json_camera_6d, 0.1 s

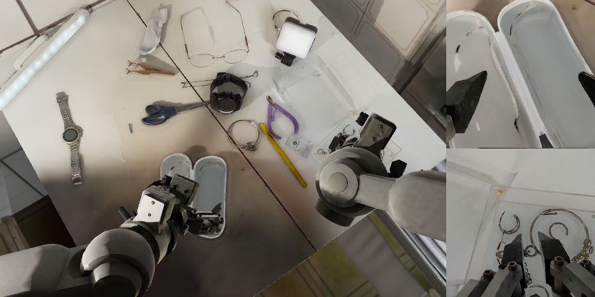R 265 -11 901, 29 -19 94, 86 47 -17, 18. L -46 90 861, 31 -23 92, 90 39 -20, 87. Camera 841, 3 -38 -92
{"right": {"position": [0.265, -0.011, 0.901], "rotation": [0.412, -0.860, -0.302, 0.864, 0.473, -0.169], "gripper": 0.018}, "left": {"position": [-0.046, 0.090, 0.861], "rotation": [0.311, -0.892, -0.329, 0.899, 0.389, -0.203], "gripper": 0.087}}

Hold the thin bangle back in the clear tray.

{"right": {"position": [0.265, -0.007, 0.909], "rotation": [0.411, -0.860, -0.303, 0.864, 0.473, -0.170], "gripper": 0.017}, "left": {"position": [-0.046, 0.090, 0.862], "rotation": [0.311, -0.892, -0.328, 0.899, 0.389, -0.203], "gripper": 0.088}}
